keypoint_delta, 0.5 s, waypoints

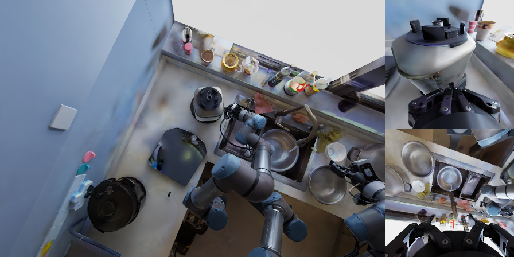R 661 844 -56, 4 88 48, -99 -2 13, 88. L 207 1247 288, -54 72 43, 62 0 78, 0. Camera 1358, -1 99 12, 100 1 0

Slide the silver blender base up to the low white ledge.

L482470487502499506496499499
